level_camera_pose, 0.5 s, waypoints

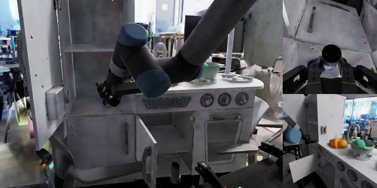R -103 235 802, -29 76 58, -90 0 -44, 30. Camera 494, 0 26 96, 100 0 0
R474559451471576558410500456030

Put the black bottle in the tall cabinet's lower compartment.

R448566480471575560410500457000
